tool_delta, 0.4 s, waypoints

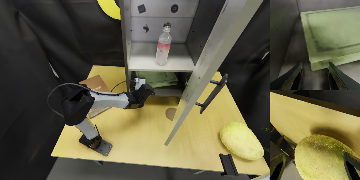R 694 686 228, -41 70 58, -12 59 -80, 97. L 30 620 530, 7 42 91, 100 -2 -7, 46. Camera 781, 0 77 64, 100 0 0

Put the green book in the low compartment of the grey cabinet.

R500500500500500500501 L505494507503501499499
